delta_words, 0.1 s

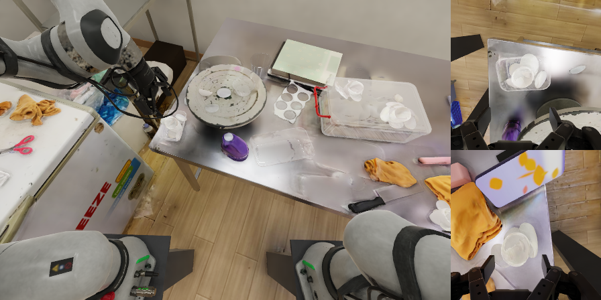R 662 600 72, 0 100 0, -48 0 -88, 75. L -215 530 427, 27 96 -6, 21 0 98, 89. Camera 688, -2 90 44, 100 2 0

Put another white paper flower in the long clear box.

R right 5 down 3 tipaway 0 close 1 L right 0 open 1
